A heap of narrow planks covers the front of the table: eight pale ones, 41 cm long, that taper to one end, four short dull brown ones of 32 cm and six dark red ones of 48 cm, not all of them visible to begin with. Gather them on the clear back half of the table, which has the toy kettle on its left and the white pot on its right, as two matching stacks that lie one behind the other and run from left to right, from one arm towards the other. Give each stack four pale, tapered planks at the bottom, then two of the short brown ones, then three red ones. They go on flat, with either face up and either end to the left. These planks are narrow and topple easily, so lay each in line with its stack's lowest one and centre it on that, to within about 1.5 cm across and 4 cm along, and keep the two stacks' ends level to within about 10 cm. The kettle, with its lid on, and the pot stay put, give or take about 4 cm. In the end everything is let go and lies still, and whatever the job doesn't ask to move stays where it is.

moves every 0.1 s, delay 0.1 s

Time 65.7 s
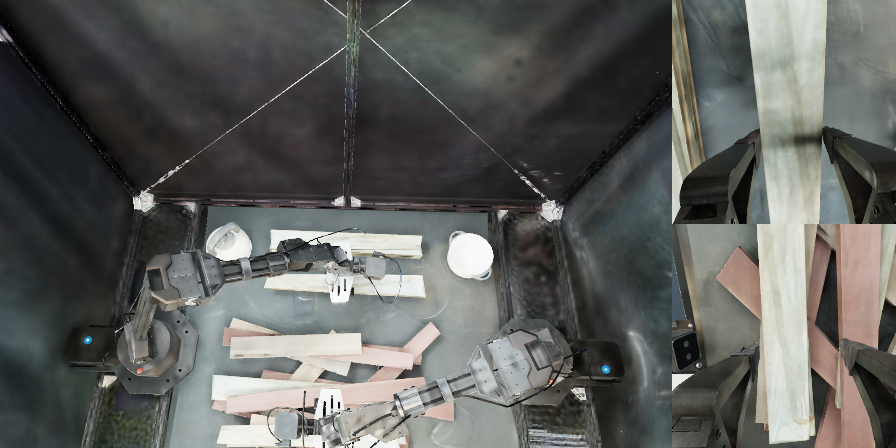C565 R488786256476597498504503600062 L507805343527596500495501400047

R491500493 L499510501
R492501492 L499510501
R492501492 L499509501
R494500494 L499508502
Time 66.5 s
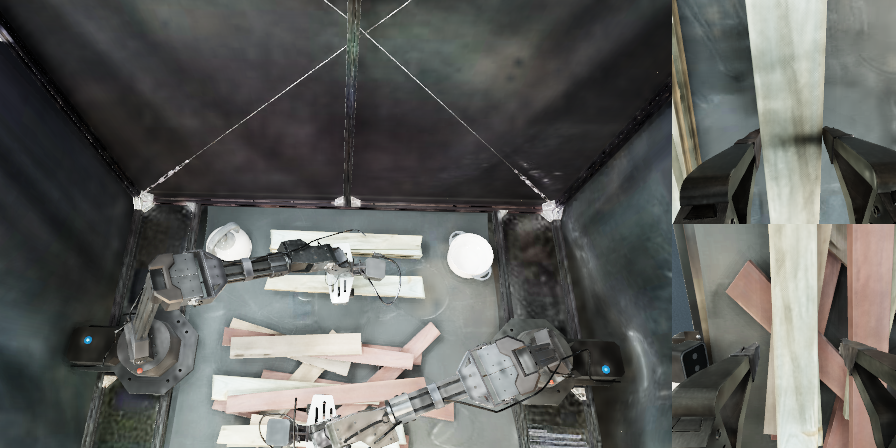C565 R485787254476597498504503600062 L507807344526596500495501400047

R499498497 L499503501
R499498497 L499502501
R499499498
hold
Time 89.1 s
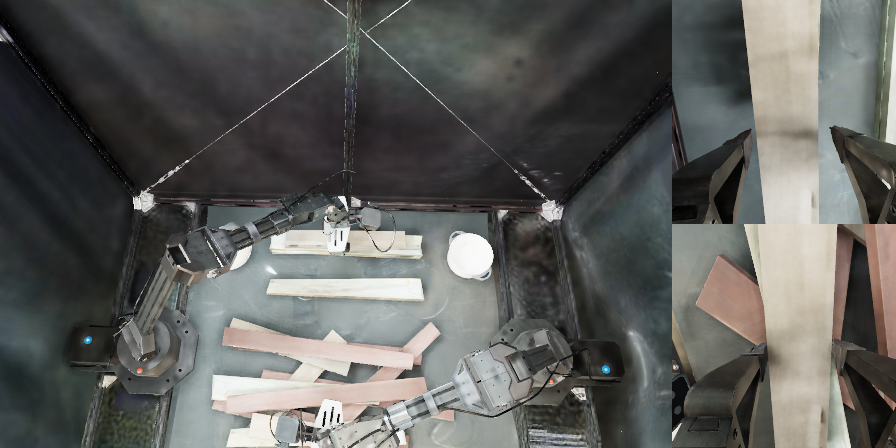C565 R487804254477597503519501598049 L504804374522597498496499400062

R508448530499498502490 L474453482
R510455540499498503490 L469459478502501498500
R512471544 L470470479
R514482542 L471479480
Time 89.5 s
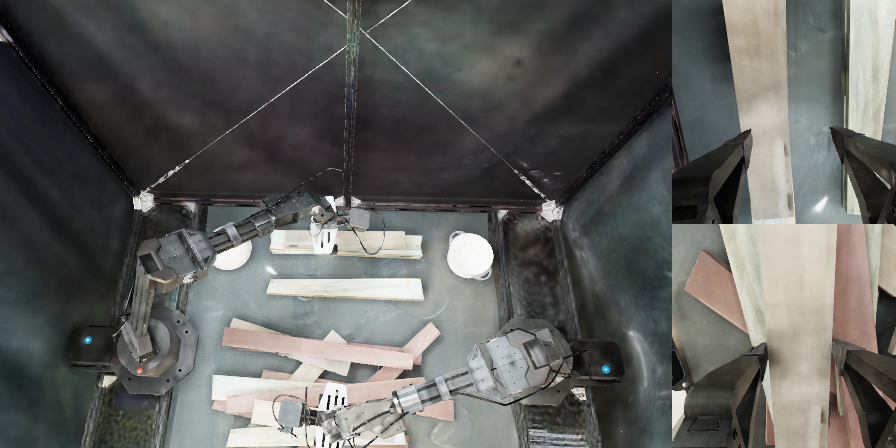C565 R491792263477597503517501599049 L495793368523597498496499400062

R510486528 L479485486
R510488527499498502490 L479486486501501498500
R512491532499497502490 L475487484
R514491538 L471485481501502499500
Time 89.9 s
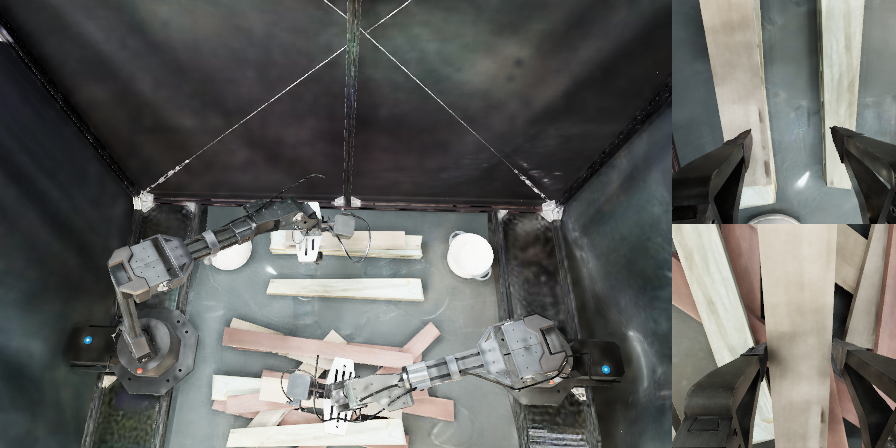C565 R495790275477597502515501599049 L486788362523597498495499400062

R510491531 L479488486
R510493531 L479489485
R512494531500498502490 L475490482
R514494536 L471488480500501499500
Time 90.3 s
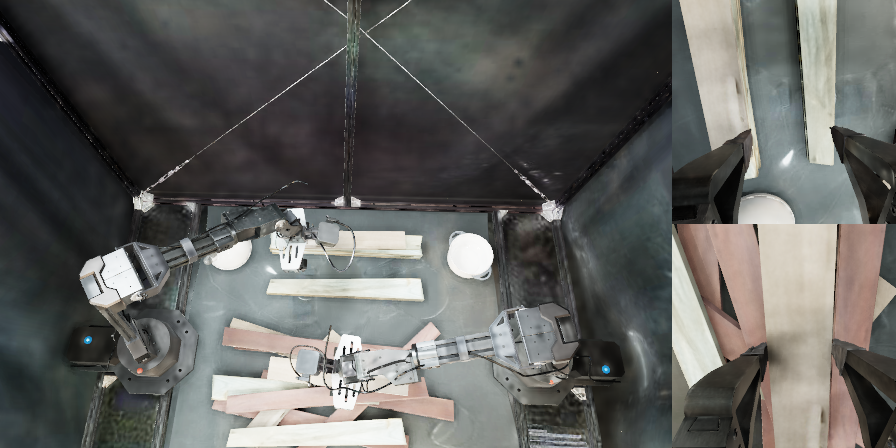C565 R499790286477597502514501599049 L478784356524597498493500400062

R510493530 L479491486
R509494531500500501490 L478492486
R510494532499498501490 L475492483500501500500
R510494538 L471491480
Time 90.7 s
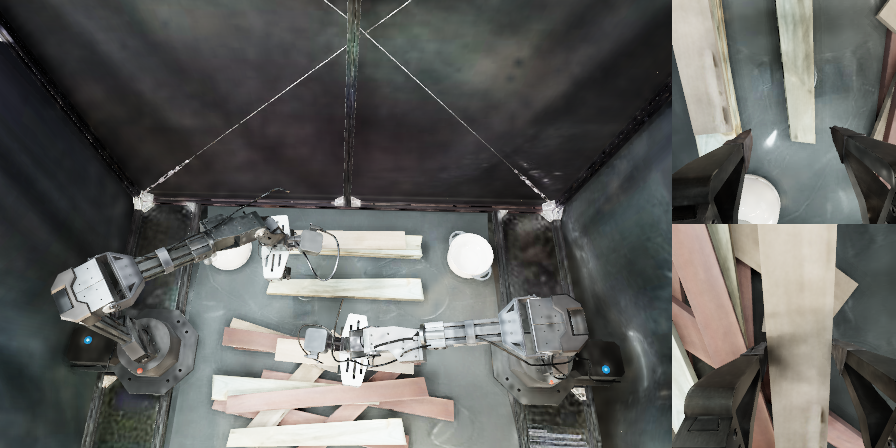C565 R503789297477597502513501599049 L469781350525597498493500400062

R508495531 L478494485
R506495531500500502490 L478495483500501500500
R506495532 L476496479
R506495538500498501490 L473495475500502501500
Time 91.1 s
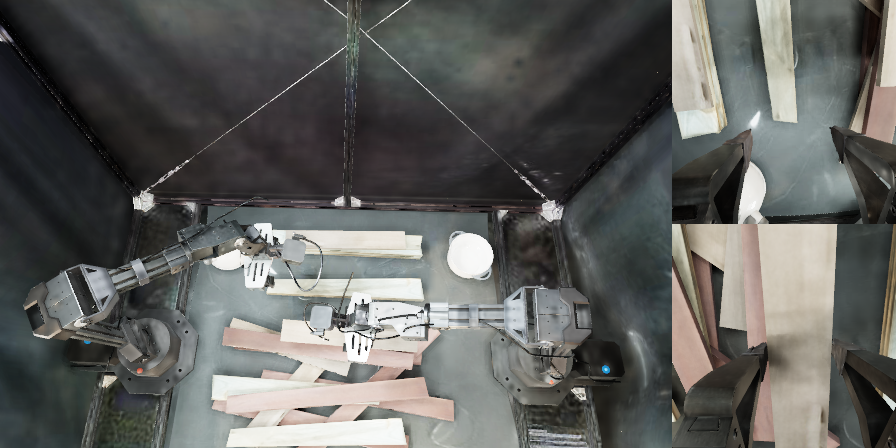C565 R506789309476597501511502599049 L461778343525597498491500400062

R505496532 L480497482
R504496531 L485500479
R501495533 L487502473
R500495539500498502490 L487503467499501501500
